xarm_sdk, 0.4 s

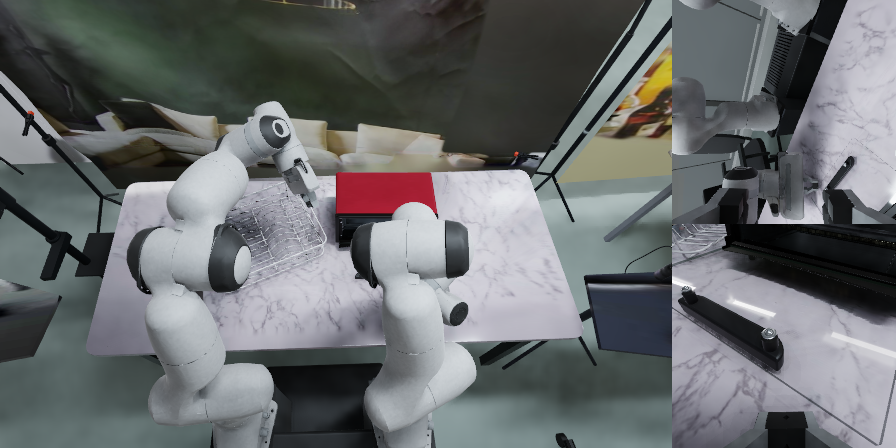R 345 -274 19, 57 36 -74, 54 -84 1, 0. L 481 8 335, -70 -39 -60, 53 29 -80, 40. Camera -113 -40 1241, 50 -2 -87, -4 -100 0
right.set_servo_cartesian([345.2, -274.2, 19.1, 179.4, -42.4, 32.8])
right.set_gripper_position(0)
left.set_servo_cartesian([480.5, 7.7, 335.2, -127.1, 0.1, 119.0])
left.set_gripper_position(440)

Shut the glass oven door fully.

right.set_servo_cartesian([353.2, -275.2, 20.9, 180.1, -41.8, 31.9])
left.set_servo_cartesian([480.6, 7.6, 335.1, -127.1, 0.1, 119.0])
